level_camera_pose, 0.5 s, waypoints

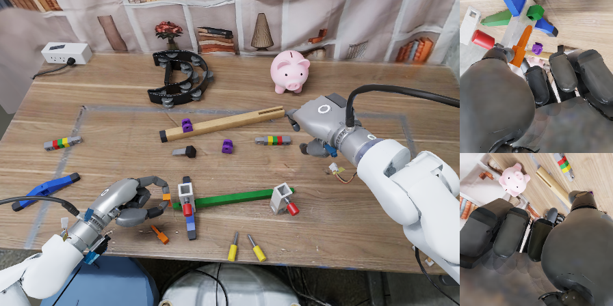R 152 548 386, 4 94 35, 24 33 -91, 27, tips -37 -146 233, -36 -182 233, -9 -140 134, 11 -142 126, 27 -153 114. L -149 682 303, 81 57 13, -12 -4 99, 13, tips -36 157 224, -37 178 225, -13 148 138, 9 151 137, 24 157 119. Camera 786, 0 85 53, 100 0 0
R538637346504594535524533409027t500500500i500500500m500500500r500500500l500500500 L463671326581557513488496599013t500500500i500500500m500500500r500500500l500500500

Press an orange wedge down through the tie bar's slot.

R538637346504594535524533409030t500499500 L465672329582556514483499599000
